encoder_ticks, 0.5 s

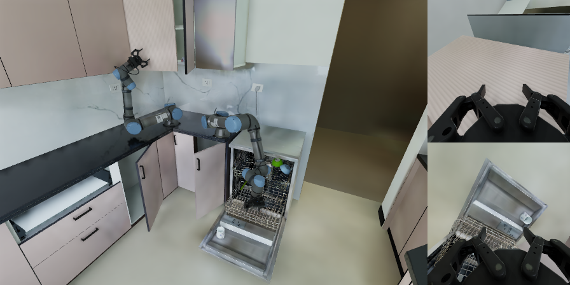R joints -211 -164 -80 -31 89 24, -453 -796 500, 3 9 -100, -57 82 5, 88. L joints -119 9 -103 -56 93 73, -237 306 1558, 79 -37 49, 29 -48 -83, 87. Camera -1641 -1111 1652, 79 43 -43, 48 -88 0
-353,178,1139,1698,3063,2319,88,691,2147,873,1415,3106,2882,87

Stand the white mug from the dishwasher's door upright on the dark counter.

-487,-69,1222,1900,3069,2314,88,691,2147,873,1415,3106,2882,87
